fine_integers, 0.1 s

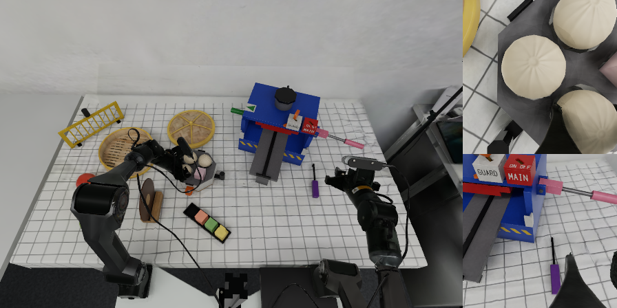R 261 -335 259, 81 -11 -58, -13 -99 0, 32. L 367 180 74, 22 -36 -91, -85 -52 1, 43. Camera -104 22 910, 55 -2 -84, 0 -100 2
26134,-33482,25891,27356,-1869,14129,3228,36743,17976,7389,25092,-13997,5489,4337

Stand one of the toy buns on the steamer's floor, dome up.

26134,-33466,25887,27361,-1889,14129,3233,36833,18092,7859,25127,-13985,5524,3710
